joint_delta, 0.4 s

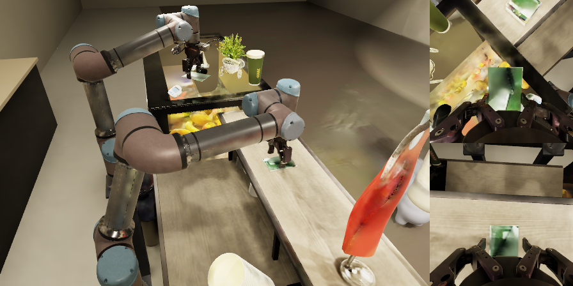R joints 98 -70 68 -88 -90 9, 611 -83 319, 0 0 -100, 0 100 0, 88. L joints 101 -92 76 -75 -91 -121, 431 521 446, 2 0 -100, -74 -68 -1, 80. Camera 131 -857 1019, 24 78 -58, 96 -28 1

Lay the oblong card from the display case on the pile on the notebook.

L494504494503502517460
